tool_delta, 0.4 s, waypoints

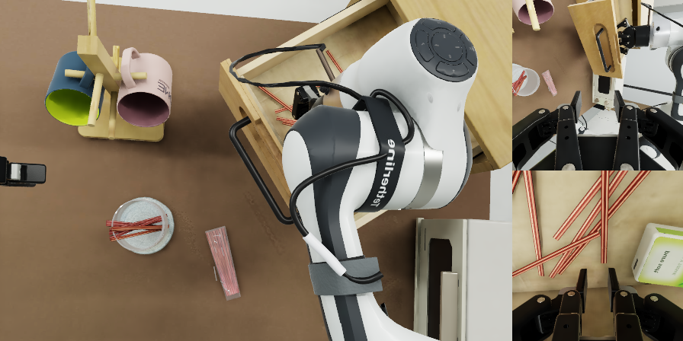R 139 770 120, -20 98 -8, 43 1 -90, 23. L -205 608 50, 86 50 0, 50 -86 0, 44. Camera 1010, 9 99 10, 100 -9 0

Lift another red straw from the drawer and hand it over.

R504505500499505500501 L500501500500500500501
